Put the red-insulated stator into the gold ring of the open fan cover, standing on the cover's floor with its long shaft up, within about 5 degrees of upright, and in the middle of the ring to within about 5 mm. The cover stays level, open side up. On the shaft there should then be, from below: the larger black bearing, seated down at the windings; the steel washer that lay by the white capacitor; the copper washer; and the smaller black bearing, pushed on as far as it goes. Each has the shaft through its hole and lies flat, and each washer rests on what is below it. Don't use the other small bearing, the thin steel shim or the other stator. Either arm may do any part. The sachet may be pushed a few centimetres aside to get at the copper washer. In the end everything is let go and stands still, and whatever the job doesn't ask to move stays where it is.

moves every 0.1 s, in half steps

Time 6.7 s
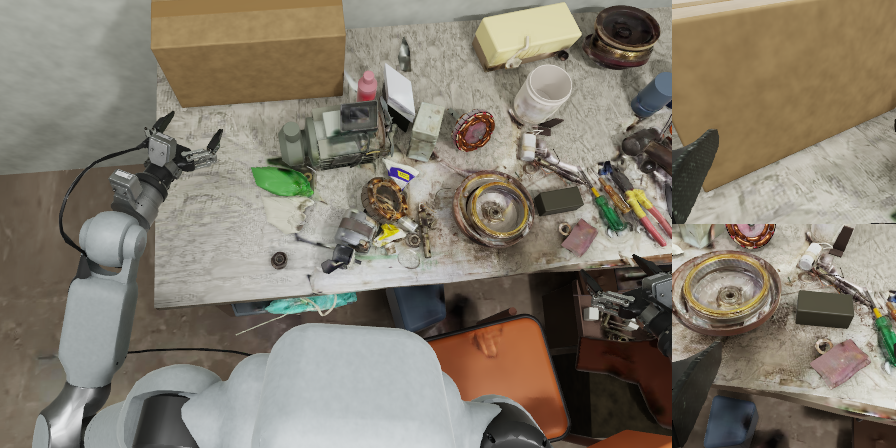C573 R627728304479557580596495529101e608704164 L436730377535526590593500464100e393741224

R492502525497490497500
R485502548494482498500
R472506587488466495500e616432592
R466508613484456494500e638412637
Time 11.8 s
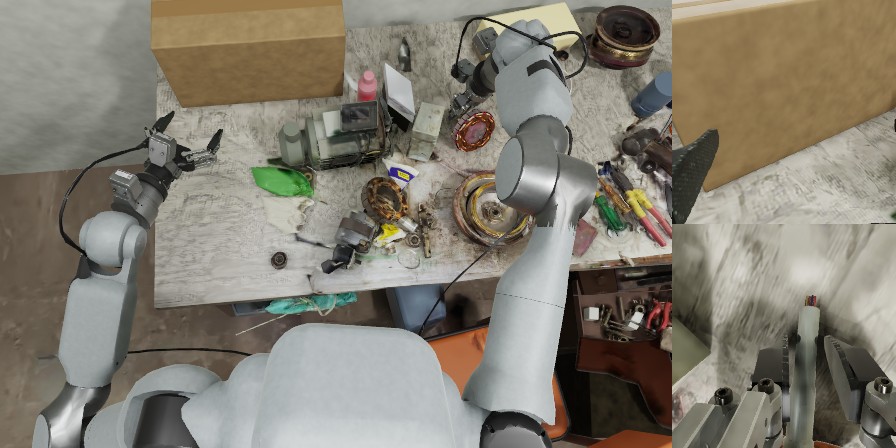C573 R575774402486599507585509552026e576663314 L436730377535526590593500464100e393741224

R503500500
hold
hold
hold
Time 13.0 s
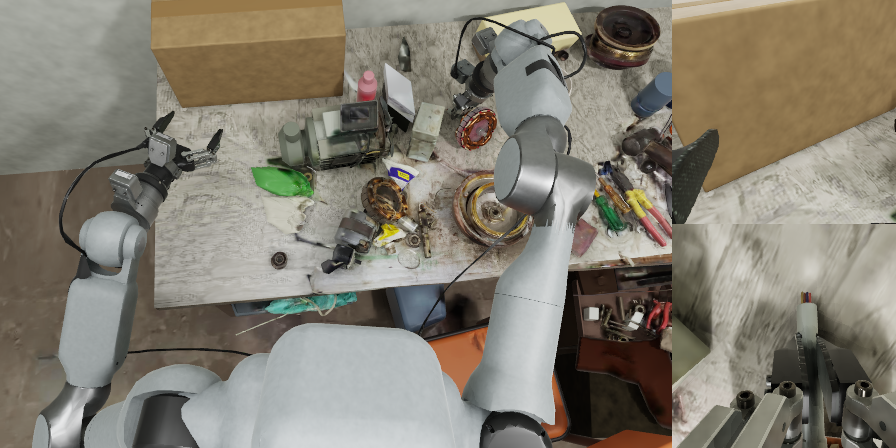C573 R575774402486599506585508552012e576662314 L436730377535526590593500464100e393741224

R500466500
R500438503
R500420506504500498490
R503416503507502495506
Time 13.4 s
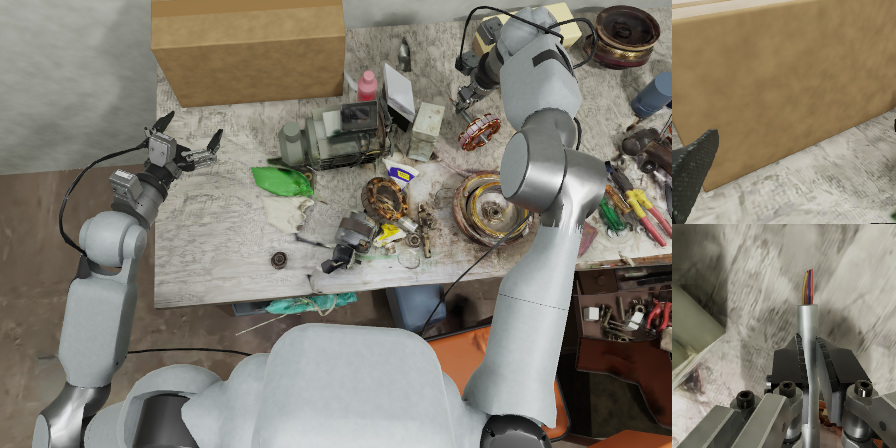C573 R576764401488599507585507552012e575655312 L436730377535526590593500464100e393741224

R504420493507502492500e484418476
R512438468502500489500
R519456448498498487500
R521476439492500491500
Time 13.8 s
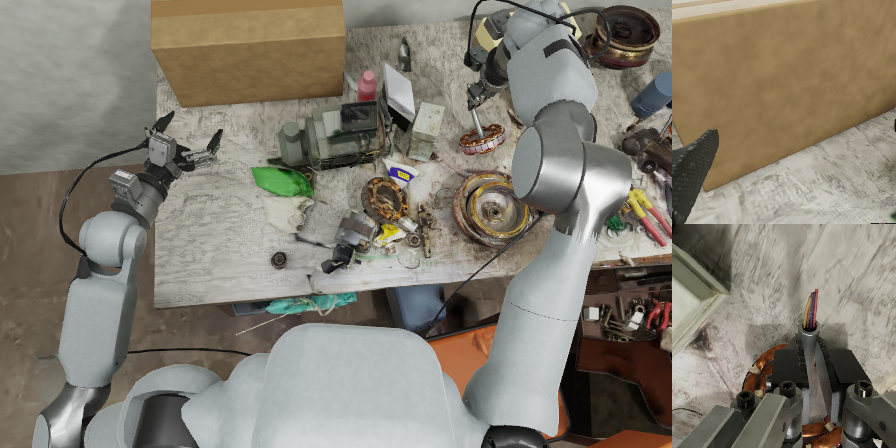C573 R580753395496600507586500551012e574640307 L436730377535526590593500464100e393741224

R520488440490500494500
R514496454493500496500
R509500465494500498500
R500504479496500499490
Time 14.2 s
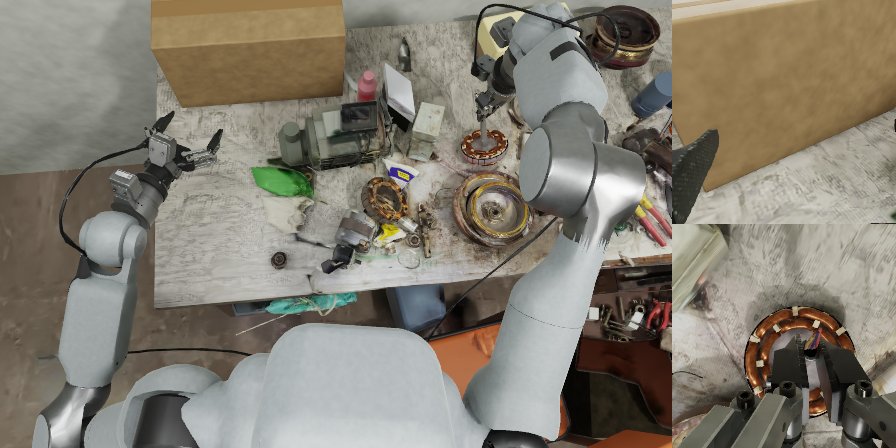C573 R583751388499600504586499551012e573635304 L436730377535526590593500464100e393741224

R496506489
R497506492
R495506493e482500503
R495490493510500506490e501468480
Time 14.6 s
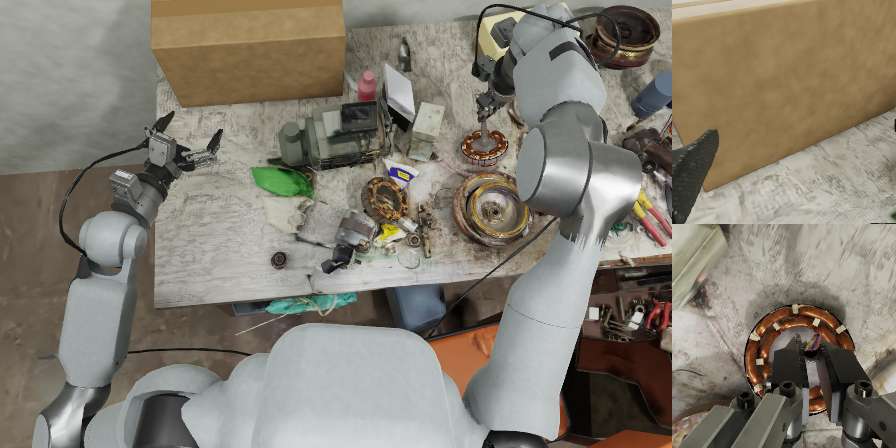C573 R583751387499600505586498551012e573633303 L436730377535526590593500464100e393741224

R495472493524498512490
R496438486530500518490
R496406486532502517490
R499388480535502517490
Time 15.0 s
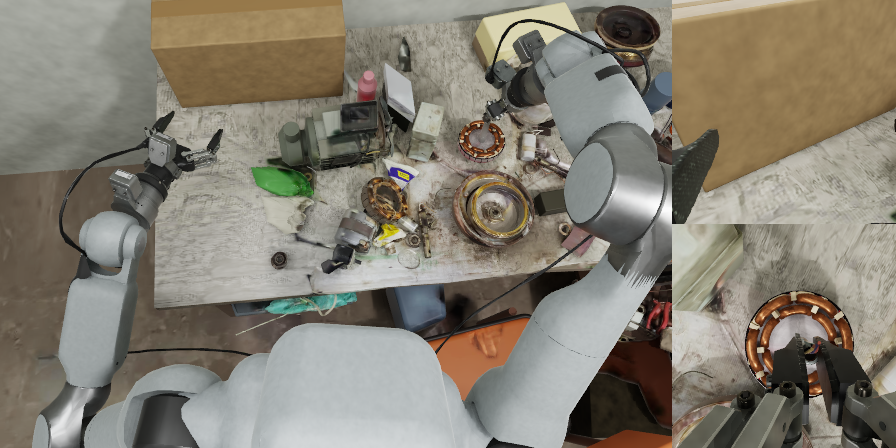C573 R583741384489596524586498551012e582620289 L436730377535526590593500464100e393741224

R502392467534504516490
R509422434522506511490e558438381
R514446414515504507490e552450381
R514470401509504505490
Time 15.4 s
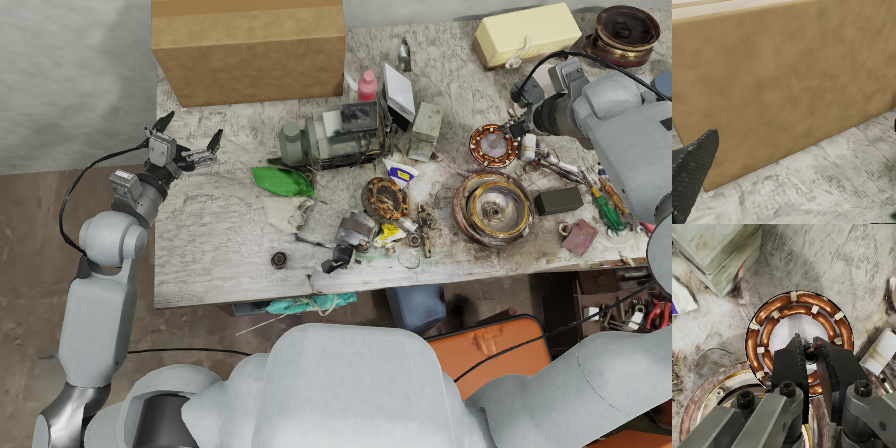C573 R587730369484592536588497548012e592608267 L436730377535526590593500464100e393741224

R514478401506504502490
R518482399504506501490
R518482402503506503490
R515484418503504503490e524488405
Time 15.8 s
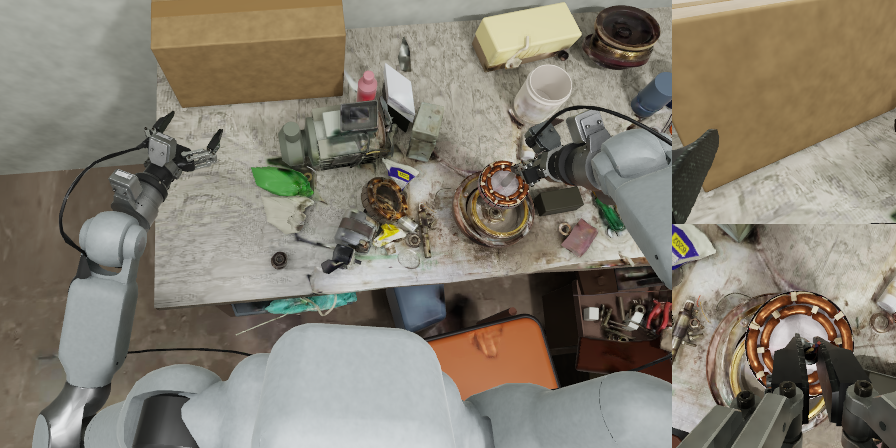C573 R590729347485592536589497545012e595603249 L436730377535526590593500464100e393741224

R515484434504504501490e523496415
R510484458506504502490
R506484471504504501490
R504486493
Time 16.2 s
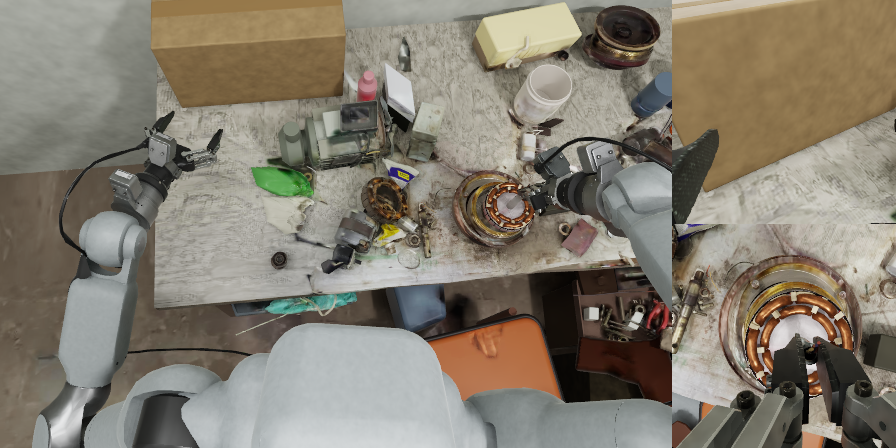C573 R592729337485592536590498543012e598602239 L436730377535526590593500464100e393741224

R503486505
R505486512
R505486512
R502484513
R502484513
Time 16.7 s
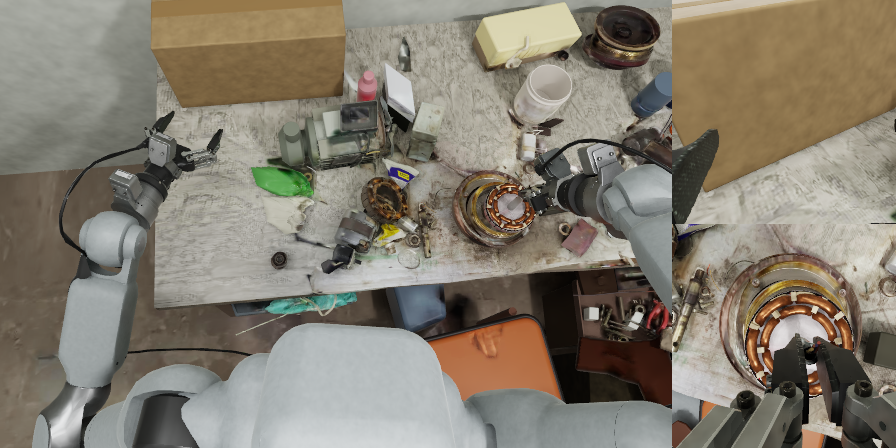C573 R592728337485592537590497543012e598602238 L436730377535526590593500464100e393741224

R504488511
R503492508
R502496504
R500496503
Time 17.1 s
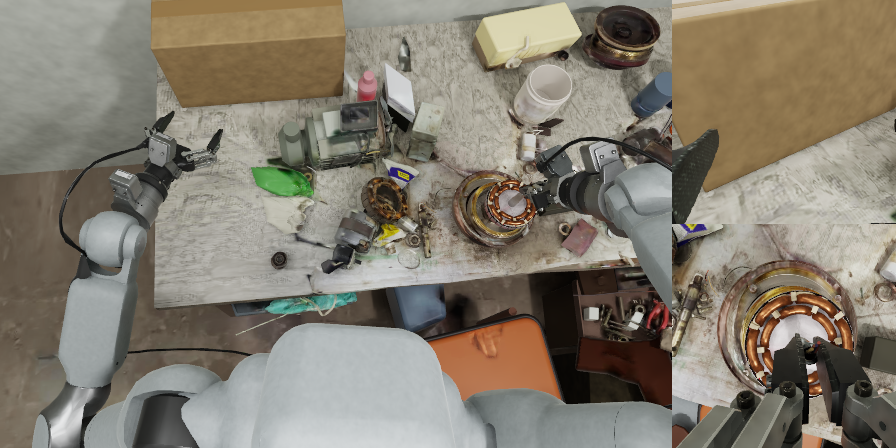C573 R592727338485591538590497543012e598602238 L436730377535526590593500464100e393741224

hold
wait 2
R496510507496500499490
R493520515490500499490
R491528513490498499490
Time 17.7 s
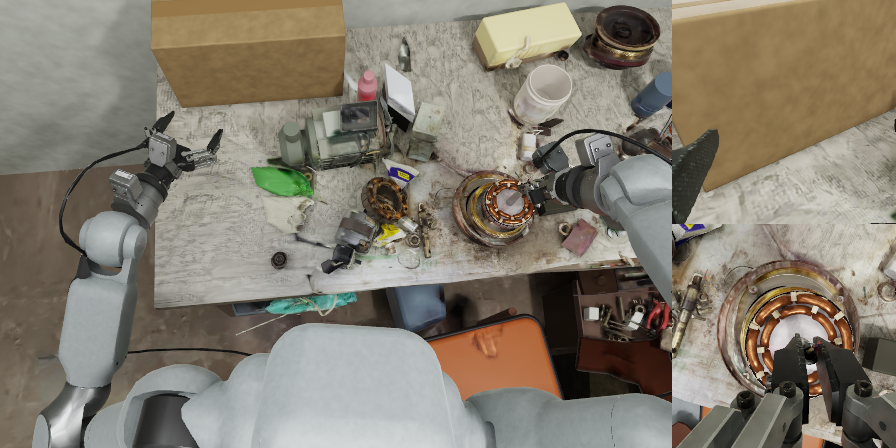C573 R591729340485593535590498543012e597602242 L436730377535526590593500464100e393741224

R493528508493500499490
R497528500
R498528499
R498526499
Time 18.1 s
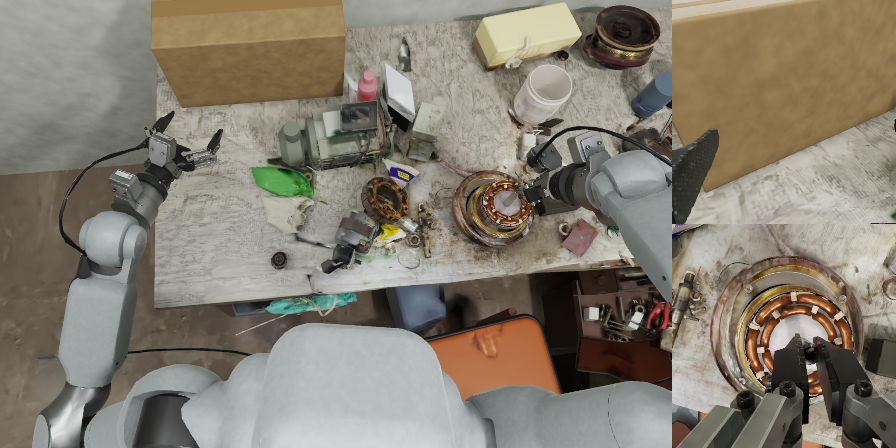C573 R592733341486593533591498542012e598603247 L436730377535526590593500464100e393741224

R495524496
R494524495
R494524495
R494526492
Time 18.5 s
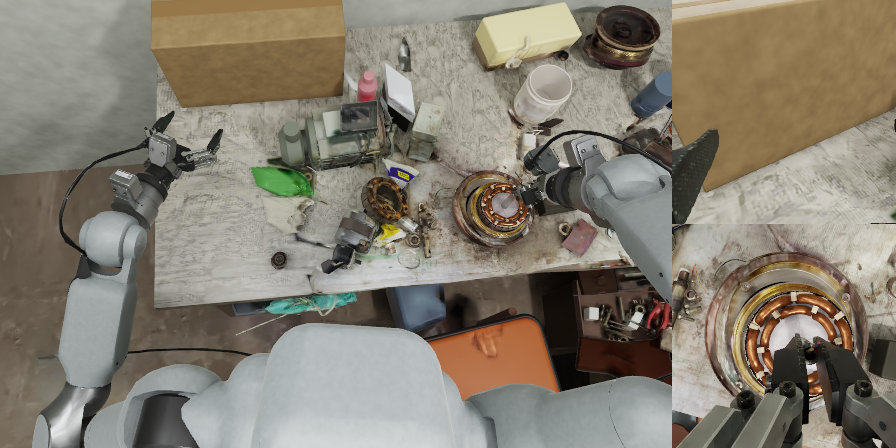C573 R592737341486593534591498542012e599605249 L436730377535526590593500464100e393741224

R494526495
R494532489
R493540483
R494538476493500502490
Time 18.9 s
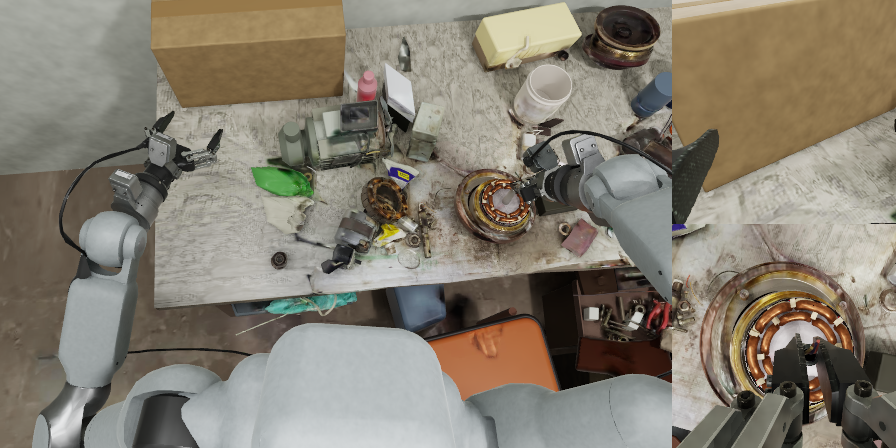C573 R592737344486592537590496542011e599605250 L436730377535526590593500464100e393741224

R500500500500500500490
R500500500
R497502495
R500504497
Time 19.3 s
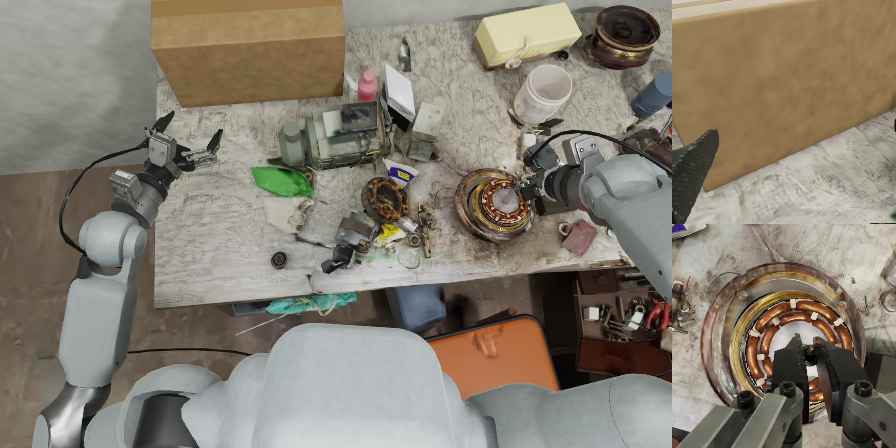C573 R592737344486592537591496542012e599605250 L436730377535526590593500464100e393741224

R500504497
R498496496
R497488495500500503490
R495488490500500506490
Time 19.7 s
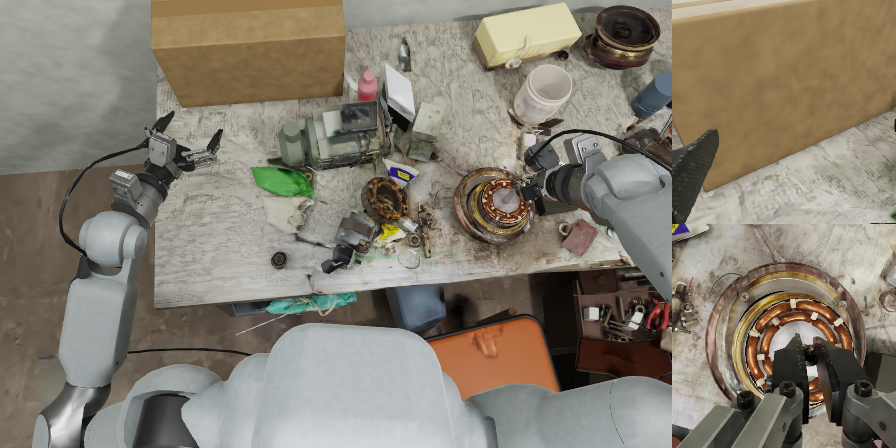C573 R591735344485592537591497542012e599605248 L436730377535526590593500464100e393741224

R495494488502500507490
R496500489
R494504492
R494504495
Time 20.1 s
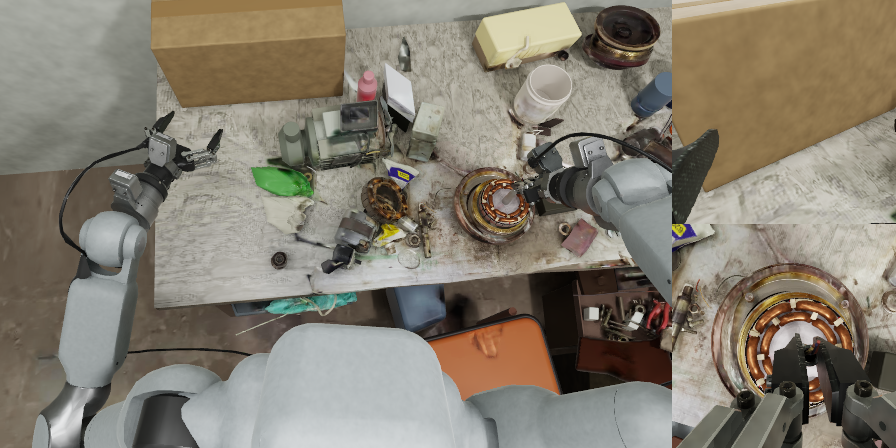C573 R591734343484591538591499542012e601605246 L436730377535526590593500464100e393741224

R495504496
R495504496
R495504496
R497504497
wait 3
R498504499
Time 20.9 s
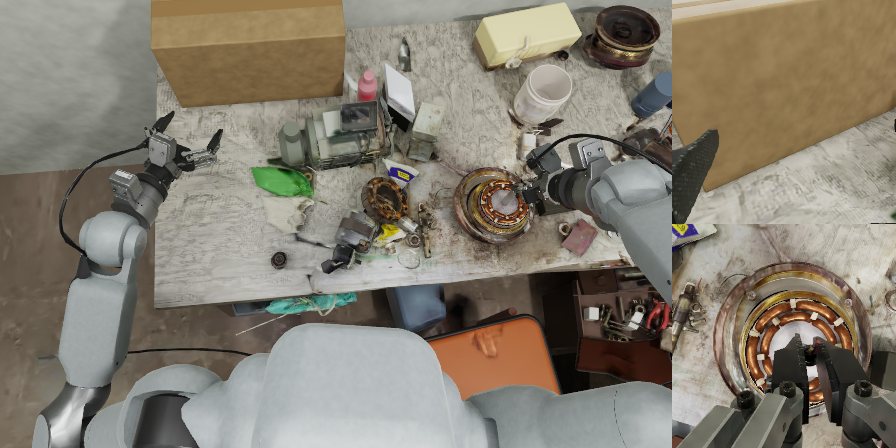C573 R591735343483591538591499542012e601605246 L436730377535526590593500464100e393741224

R498508499
R498512499
R498514499
R498512499
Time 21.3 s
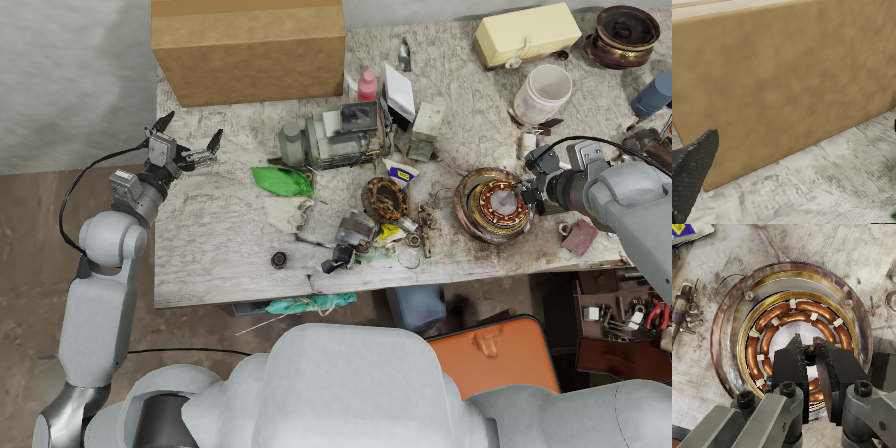C573 R591737343483591538591499542011e601606247 L436730377535526590593500464100e393741224

R498514496
R498508496
R498506496
R498504496
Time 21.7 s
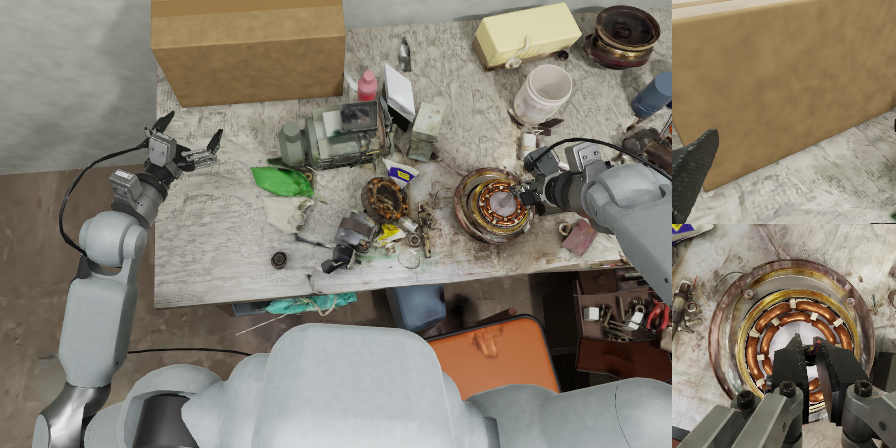C573 R591738343483591538591499542012e602606248 L436730377535526590593500464100e393741224

R498502496
R498502496
R498502496
R498502496
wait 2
R500510500
R500518500
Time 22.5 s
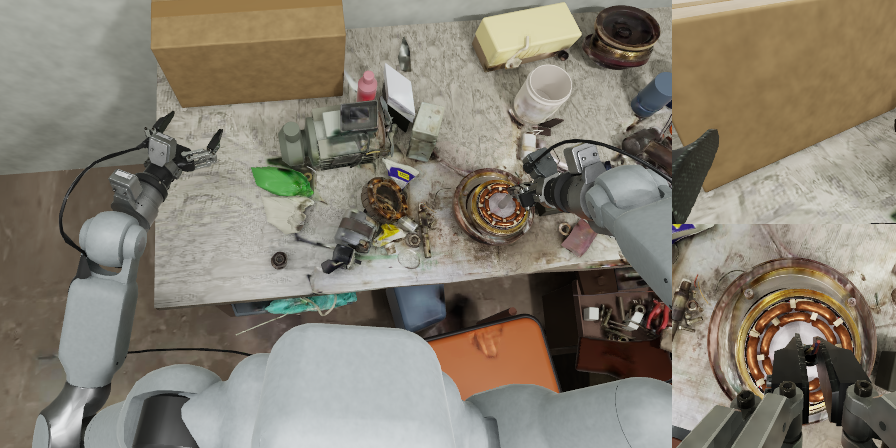C573 R591739342483591538591499542012e602607249 L436730377535526590593500464100e393741224

R500524500
R500522500
R500512500
R500506500
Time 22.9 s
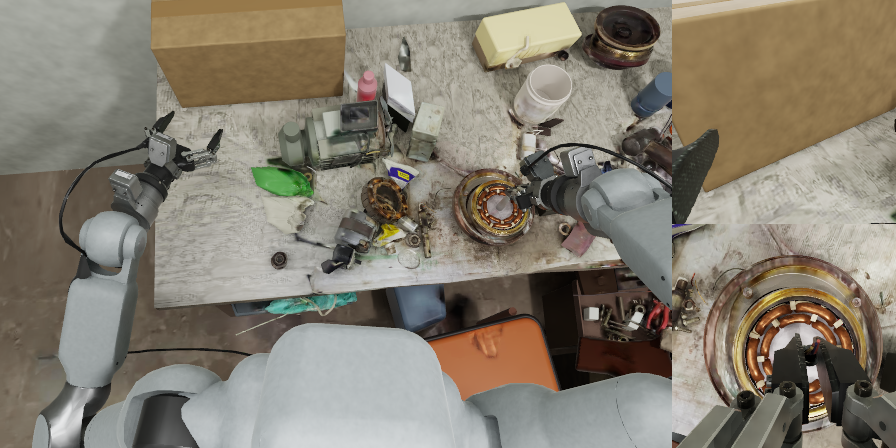C573 R590742343483591538591499542012e603608250 L436730377535526590593500464100e393741224

R501506498
R501506498
R501506498
R503506497
R503506497
R503506497
R503506497
R504506495
R504506495
R504506495
R504506495
R504504495498500499536
R504504495498500499536
R507482482498500499530
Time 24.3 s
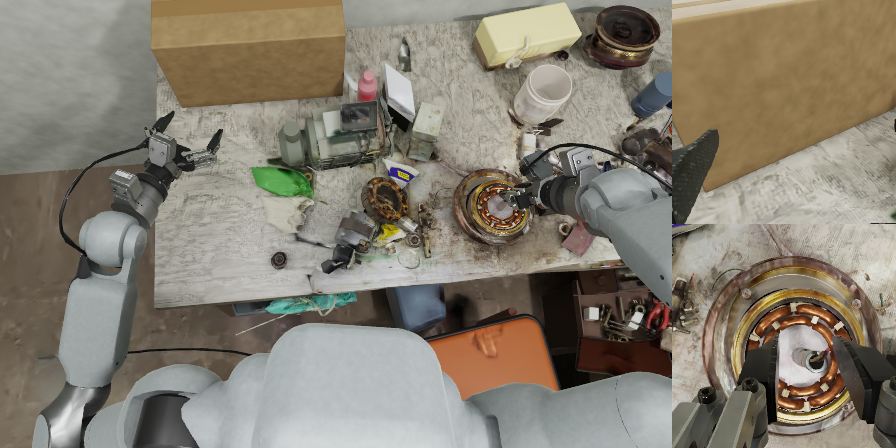C573 R591742342483591538591499542040e603607249 L436730377535526590593500464100e393741224

R511460472498500499511
R477440462500496500500
R441436452500490500500
R393458455500484500500
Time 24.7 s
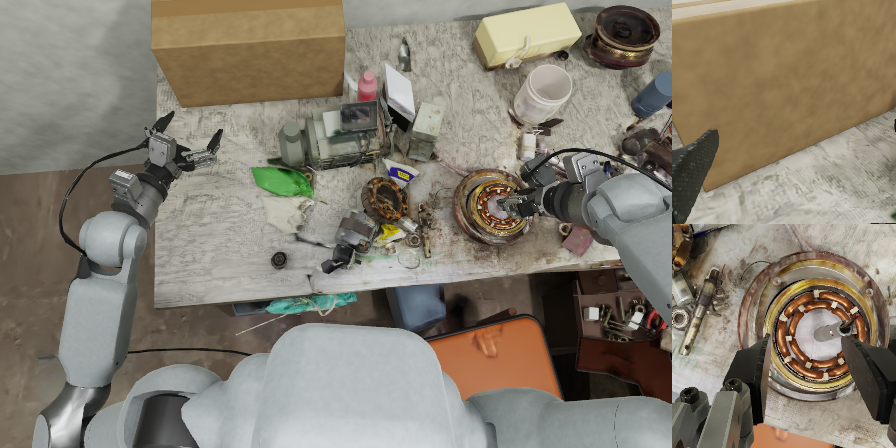C573 R584731335482591537589499546046e598602240 L436730377535526590593500464100e393741224

R364484465500480500500e481488476
R350498463497478500500e488494495
R347498463497478500500
R351498464498476499500
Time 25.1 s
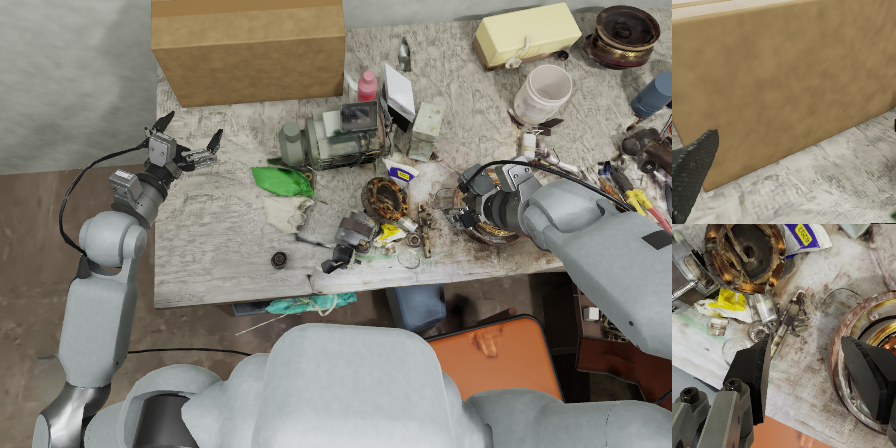C573 R555730329477591534582500557046e593600239 L436730377535526590593500464100e393741224

R354502461497476497500
R355500462498478499500
R355500462498476499500e470494538
R355504462498476499500e475502550
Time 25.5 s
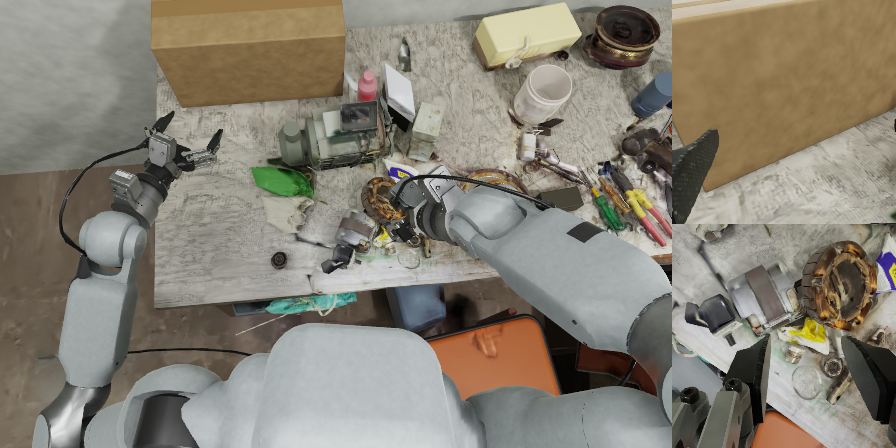C573 R527730323473592529573500568046e583597246 L436730377535526590593500464100e393741224

R351506461498478499500
R358522457497478497500
R364536459498478499500e459520597
R373558454498480499500e469538621
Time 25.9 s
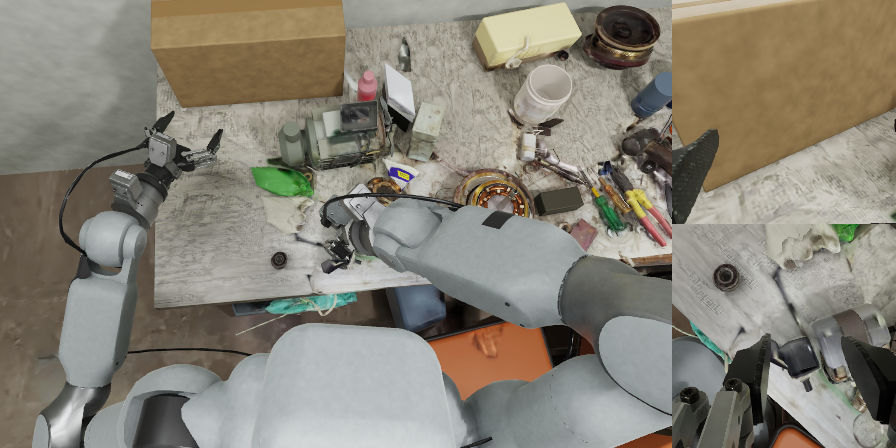C573 R500735316471592525563499577046e573599261 L436730377535526590593500464100e393741224

R373572446496482502500
R395588457497486500500
R416594475498490499500e438576626
R443594493498494499500e482600635
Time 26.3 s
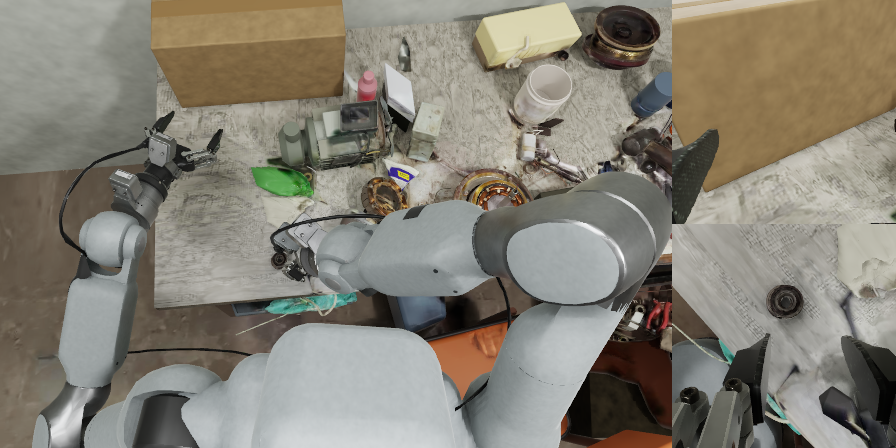C573 R481752310470593523557498582046e560610283 L436730377535526590593500464100e393741224

R452588501496496502500
R469568505
R476546506e512574563
R486522504e515544534
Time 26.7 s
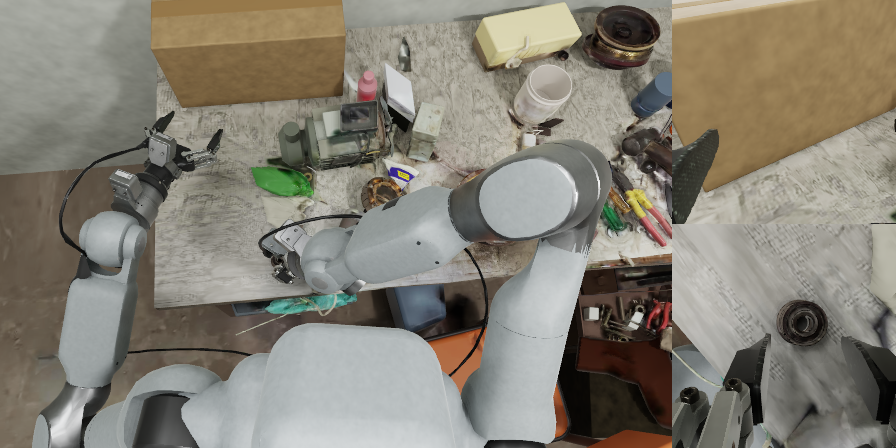C573 R476765311470593521556499583046e560626300 L436730377535526590593500464100e393741224

R494506498
R497498500
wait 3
R495508506
R492520509
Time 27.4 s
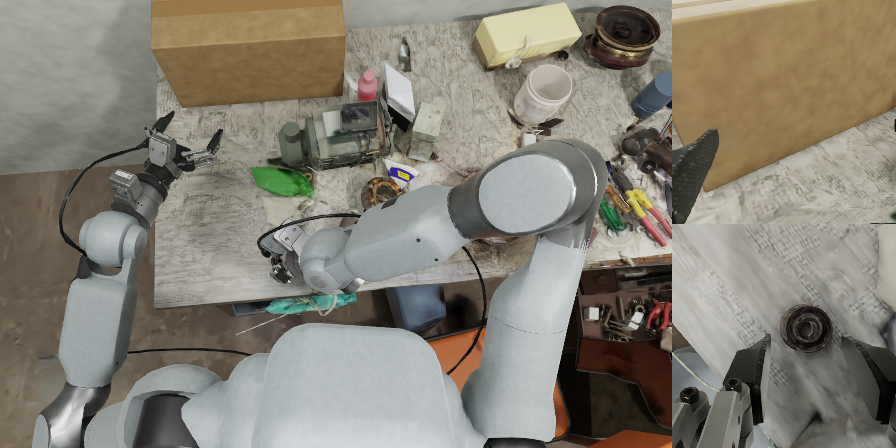C573 R475766312469593521556500583046e561629302 L436730377535526590593500464100e393741224

R492524509e524556534
R493522508e538566538
R490518502
R492516501
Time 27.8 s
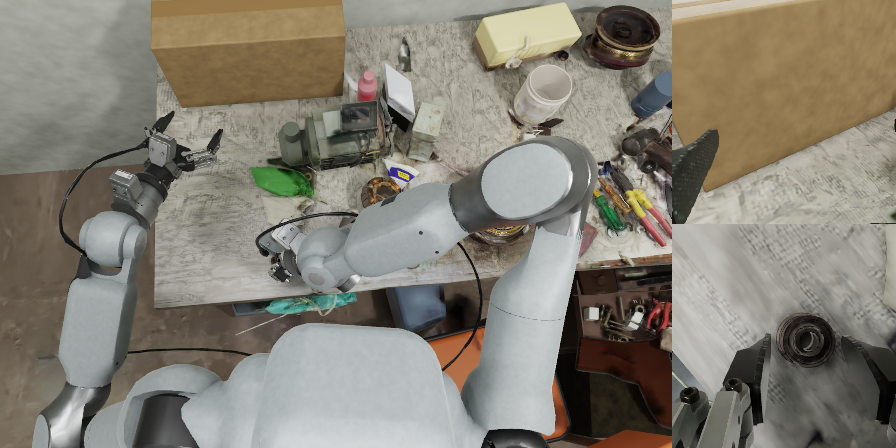C573 R473770313469593521556500583046e565638307 L436730377535526590593500464100e393741224

R497508503500502503460e528546519
R502504501502502501460e543554521
R498502493497500500465
R496502489497498500469
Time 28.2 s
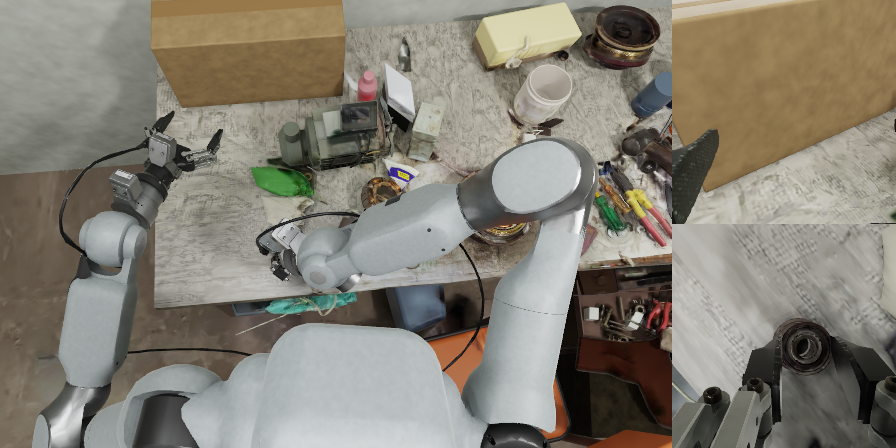C573 R473770314469593522556500583033e570645310 L436730377535526590593500464100e393741224

R509486492499500502469e541530504
R521470494500500500469e561528500
R543478487
R563492483
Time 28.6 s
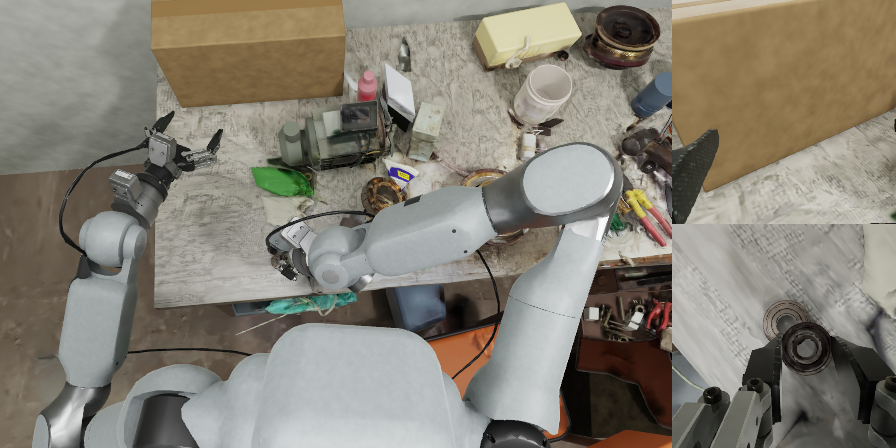C573 R479766313468592522556500583033e579649309 L436730377535526590593500464100e393741224

R554520483
R529538488e529542506
R511538491e516550512
R507530492
